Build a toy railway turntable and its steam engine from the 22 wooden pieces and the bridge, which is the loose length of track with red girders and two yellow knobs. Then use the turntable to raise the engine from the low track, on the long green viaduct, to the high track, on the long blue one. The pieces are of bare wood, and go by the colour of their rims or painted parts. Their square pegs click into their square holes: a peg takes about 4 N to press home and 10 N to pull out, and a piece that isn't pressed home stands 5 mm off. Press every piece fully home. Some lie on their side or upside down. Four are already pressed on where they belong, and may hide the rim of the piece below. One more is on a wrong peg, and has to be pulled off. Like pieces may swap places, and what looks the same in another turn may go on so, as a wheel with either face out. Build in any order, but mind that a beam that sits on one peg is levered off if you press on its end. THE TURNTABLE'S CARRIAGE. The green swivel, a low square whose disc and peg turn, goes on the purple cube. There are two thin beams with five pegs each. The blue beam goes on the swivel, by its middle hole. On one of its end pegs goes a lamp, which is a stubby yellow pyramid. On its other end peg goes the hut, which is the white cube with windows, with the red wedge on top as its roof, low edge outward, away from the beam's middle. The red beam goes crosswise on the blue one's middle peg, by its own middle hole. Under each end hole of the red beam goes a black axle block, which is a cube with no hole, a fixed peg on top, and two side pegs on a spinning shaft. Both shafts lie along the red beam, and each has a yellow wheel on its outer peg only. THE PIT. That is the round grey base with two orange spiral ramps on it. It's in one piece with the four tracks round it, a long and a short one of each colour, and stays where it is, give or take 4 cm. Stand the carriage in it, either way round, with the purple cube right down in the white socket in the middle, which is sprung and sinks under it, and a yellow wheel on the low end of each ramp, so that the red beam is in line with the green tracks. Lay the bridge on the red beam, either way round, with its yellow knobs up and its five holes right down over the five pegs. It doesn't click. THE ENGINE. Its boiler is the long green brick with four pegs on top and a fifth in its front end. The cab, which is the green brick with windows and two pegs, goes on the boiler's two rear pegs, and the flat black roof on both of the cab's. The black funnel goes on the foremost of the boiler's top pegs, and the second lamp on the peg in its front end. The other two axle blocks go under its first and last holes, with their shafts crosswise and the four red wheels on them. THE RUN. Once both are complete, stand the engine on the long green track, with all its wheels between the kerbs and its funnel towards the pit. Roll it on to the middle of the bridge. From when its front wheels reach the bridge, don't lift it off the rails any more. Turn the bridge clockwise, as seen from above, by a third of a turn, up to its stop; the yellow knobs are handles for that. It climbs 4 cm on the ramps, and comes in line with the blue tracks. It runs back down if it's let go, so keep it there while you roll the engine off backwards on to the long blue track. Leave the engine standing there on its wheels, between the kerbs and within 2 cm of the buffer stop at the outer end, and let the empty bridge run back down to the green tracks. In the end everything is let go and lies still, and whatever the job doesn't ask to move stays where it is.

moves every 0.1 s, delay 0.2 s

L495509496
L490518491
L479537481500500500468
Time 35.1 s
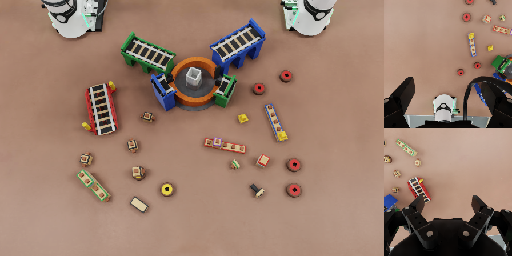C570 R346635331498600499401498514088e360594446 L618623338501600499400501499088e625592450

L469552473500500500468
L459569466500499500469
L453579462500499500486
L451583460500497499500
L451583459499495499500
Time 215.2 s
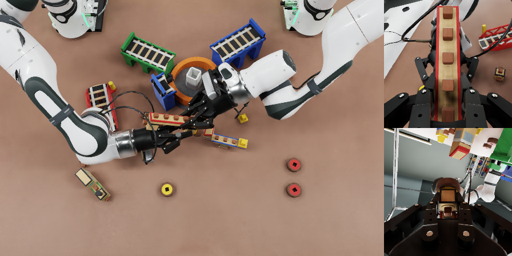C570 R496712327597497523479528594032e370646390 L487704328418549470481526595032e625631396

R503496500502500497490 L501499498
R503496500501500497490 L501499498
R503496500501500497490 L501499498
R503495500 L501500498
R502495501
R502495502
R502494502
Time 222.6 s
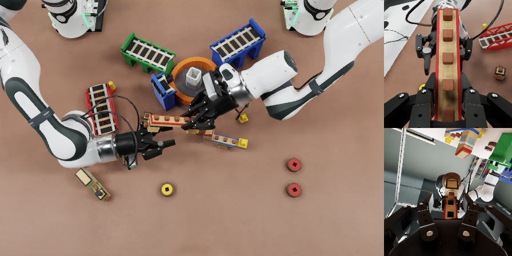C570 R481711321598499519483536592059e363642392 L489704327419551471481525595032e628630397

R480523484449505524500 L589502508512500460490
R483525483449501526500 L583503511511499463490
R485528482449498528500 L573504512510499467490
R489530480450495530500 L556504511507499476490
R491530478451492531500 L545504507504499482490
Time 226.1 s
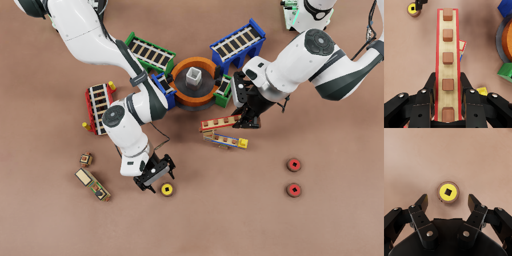C570 R471750287530586460420500440076e405643405 L529704329462592486493512599032e642613412

R499499502 L498500500
R499499502
R499499502 L498499499
R499499502 L498499499
R499499502 L499499499
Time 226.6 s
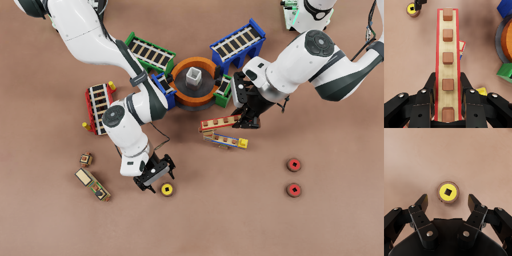C570 R471750287530586460420500440076e405643405 L529704329462591486493512599032e643614412

R499499502
R501505499
R503511497
R505516494
R507522491
R509524488
R510524486
R510521486
R510518487
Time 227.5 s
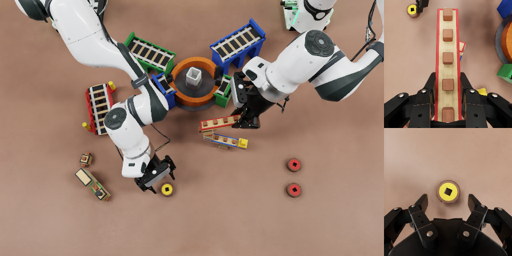C570 R472755286530587460420500440076e406646404 L529704329462591486493512599032e643614412

R509514489
R507511491
R506508492
R505507494
R505506495
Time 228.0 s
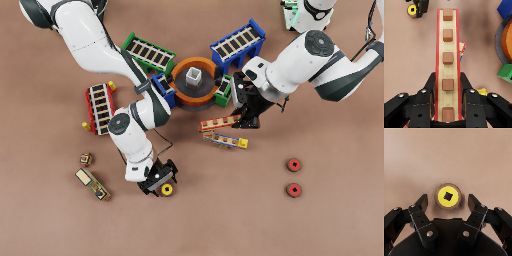C570 R473758284530587460420500440076e407651402 L529704329461591486493512599032e643614412

R504506495
R504507495
R504506496
R503505496499499500460
R502503498499499500460
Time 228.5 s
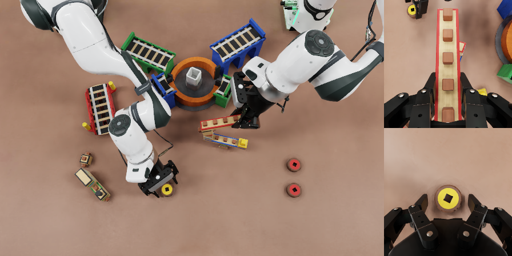C570 R474759283530587460420500440076e407652402 L529704329461591486493512599032e643614412

R501501499499500500460
R500498500500500500460
R500498501500500500460
R500498501500500500460
R499499501500500500460
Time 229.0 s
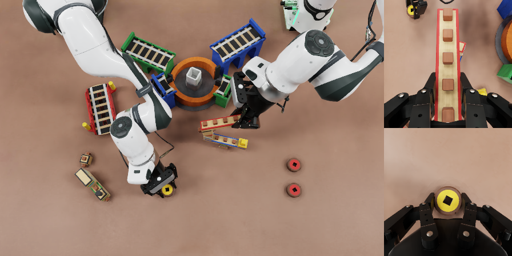C570 R474760282530586460420500440052e407655402 L529704329461591486493512599032e643614412

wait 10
R500489502 L493501504501496503490
R500480502 L486502508502493506490
R499463503502500496490 L474504515505485512490
R498449505504499493490 L466508522507479518490
R494434512509499485490 L461511527512473524490
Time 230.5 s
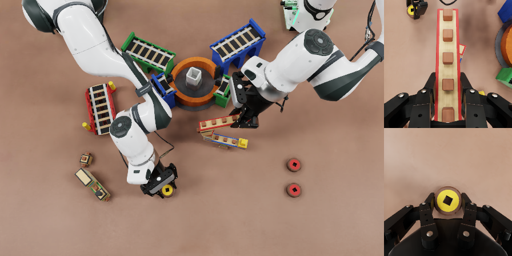C570 R475757282531586459420500440052e406653402 L527704329460590485488510599032e642614412

R490424518513497479490 L461512530516469528490
R487419525517496474490 L463511530519468530490
R485419531519495471490 L465510528521469531490
R485425536522495469490 L470509524520474527490
R486432540523494467490 L474508520518478523490
